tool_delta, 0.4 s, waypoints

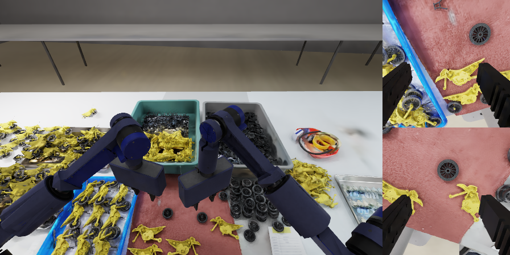R 40 533 293, -1 100 -1, 87 1 49, 51. L -146 529 316, 1 100 1, 94 0 -35, 51. Base. Camera 653, 0 63 78, 100 0 0

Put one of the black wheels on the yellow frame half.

R500500500500500500499 L500500500500500500498 B507501500
